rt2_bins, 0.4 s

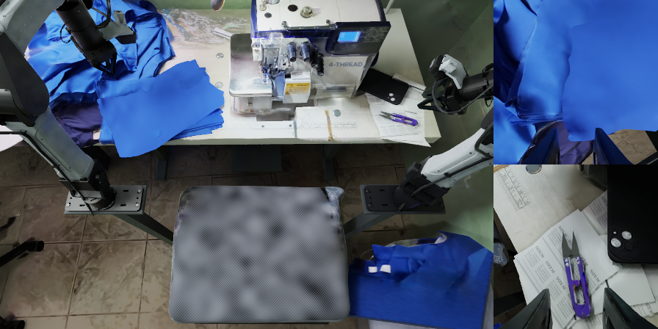R 237 -456 115, 27 52 -81, 87 -49 -2, 37. L 313 383 157, -1 1 -100, -74 -67 0, 24. Camera -218 8 748, 39 1 -92, 0 -100 -1

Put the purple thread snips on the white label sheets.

0 128 128 126 130 128 128 158 128 128 128 128 128 128 192
